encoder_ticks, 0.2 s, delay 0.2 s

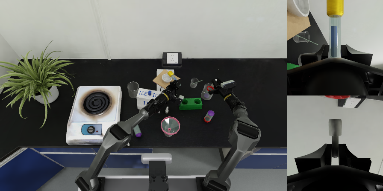R joints -26 121 -77 -60 -53 41, 553 -404 189, 95 29 -7, -30 95 -4, 11. L joints -42 139 -115 -2 -14 99, 519 -173 210, 74 -67 -7, -4 -15 99, 22. Camera -117 17 998, 57 1 -82, 0 -100 -2
1749,3429,1176,1365,1450,2511,11,1568,3624,736,2029,1891,3178,22

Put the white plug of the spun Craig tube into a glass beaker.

1758,3476,1183,1375,1447,2464,0,1567,3602,738,2035,1869,3193,0
